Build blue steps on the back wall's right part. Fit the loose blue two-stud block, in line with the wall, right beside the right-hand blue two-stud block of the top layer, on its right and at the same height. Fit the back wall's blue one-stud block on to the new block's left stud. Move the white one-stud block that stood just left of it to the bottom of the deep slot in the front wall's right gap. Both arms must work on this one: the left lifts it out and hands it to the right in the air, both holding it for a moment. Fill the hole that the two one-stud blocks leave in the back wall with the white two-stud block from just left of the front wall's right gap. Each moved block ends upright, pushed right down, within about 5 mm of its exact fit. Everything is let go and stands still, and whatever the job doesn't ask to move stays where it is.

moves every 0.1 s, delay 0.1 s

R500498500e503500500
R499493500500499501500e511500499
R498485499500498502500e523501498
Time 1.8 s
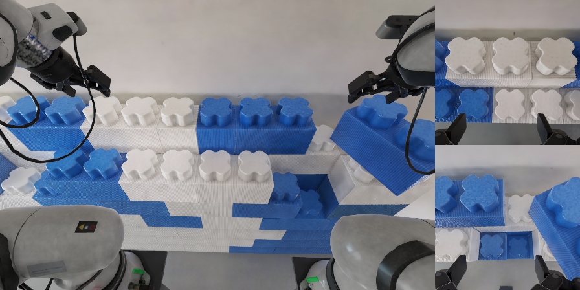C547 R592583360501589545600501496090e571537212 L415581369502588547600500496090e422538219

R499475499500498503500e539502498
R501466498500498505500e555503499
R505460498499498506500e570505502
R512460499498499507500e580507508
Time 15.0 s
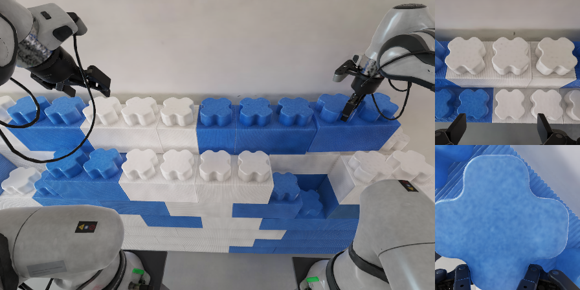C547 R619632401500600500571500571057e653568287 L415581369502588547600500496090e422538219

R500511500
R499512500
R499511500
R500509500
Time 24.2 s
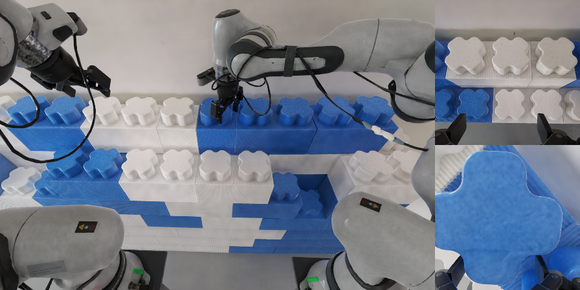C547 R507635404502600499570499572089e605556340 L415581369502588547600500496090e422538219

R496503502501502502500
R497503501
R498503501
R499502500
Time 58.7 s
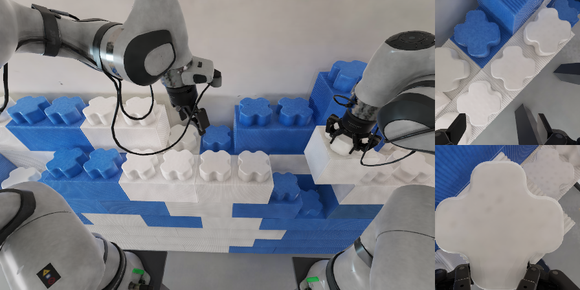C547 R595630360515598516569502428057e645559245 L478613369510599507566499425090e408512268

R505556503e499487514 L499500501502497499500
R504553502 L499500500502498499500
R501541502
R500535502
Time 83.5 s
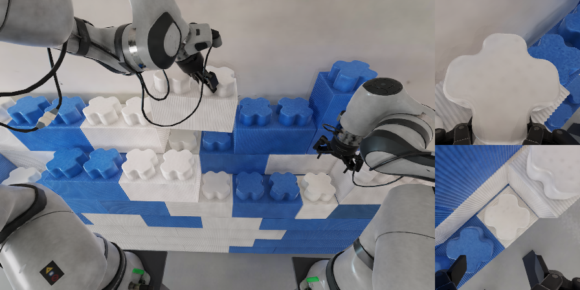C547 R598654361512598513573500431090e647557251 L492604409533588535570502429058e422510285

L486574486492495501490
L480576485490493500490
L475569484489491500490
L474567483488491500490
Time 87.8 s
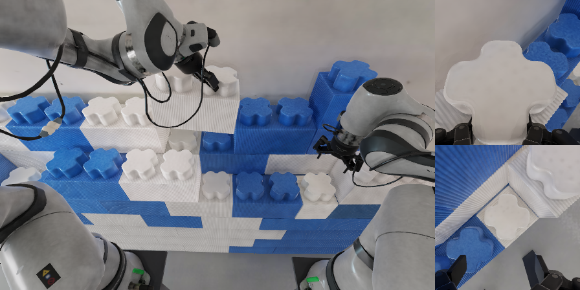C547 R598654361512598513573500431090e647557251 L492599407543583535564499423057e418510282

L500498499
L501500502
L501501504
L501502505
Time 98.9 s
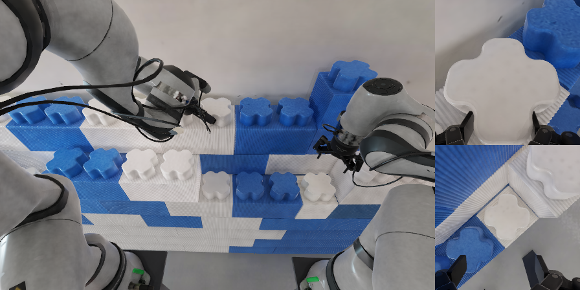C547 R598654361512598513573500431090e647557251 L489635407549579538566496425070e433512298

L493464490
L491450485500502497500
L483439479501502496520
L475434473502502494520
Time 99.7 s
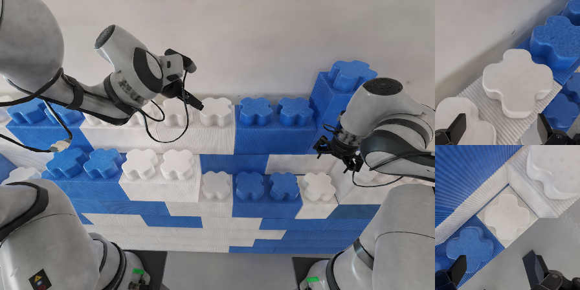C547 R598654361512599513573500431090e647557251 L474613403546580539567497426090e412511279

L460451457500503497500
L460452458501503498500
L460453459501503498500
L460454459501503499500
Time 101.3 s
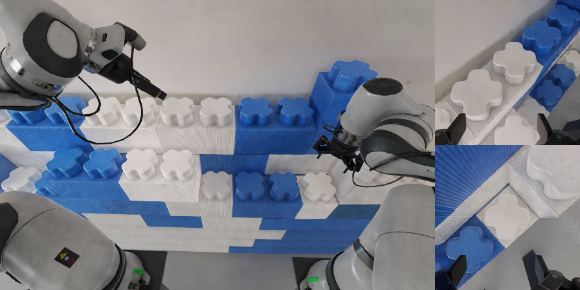C547 R598654361512599513573500431090e647557251 L454591387549578538565496424090e399521246

L499502501
L499501502
L499501503
L499501503
L499501503
L499501503
L499501503
L499501503
L500501503
L500501502
L500501502
L500501502
L500501502
L500501502
L500501502
L500500502
L500500502
L500500502
L500500502
L500499502
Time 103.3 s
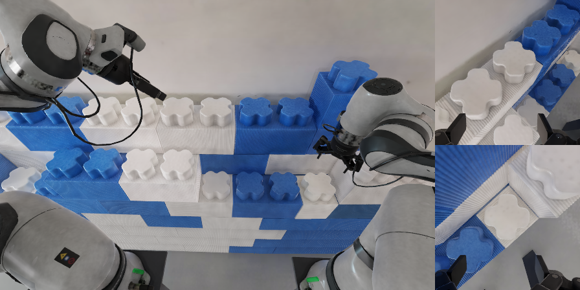C547 R598654361512599513573500431090e647557251 L453592387549578537565495424090e399521246

L500499502
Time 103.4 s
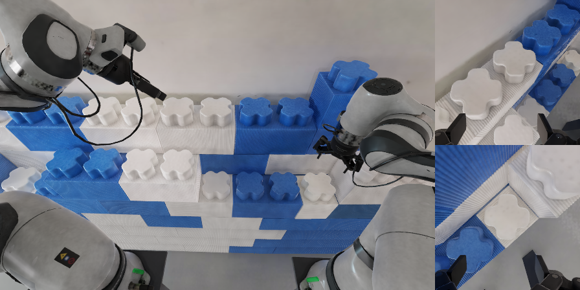C547 R598654361512599513573500431090e647557251 L453592387549578537565495424090e399521246

done
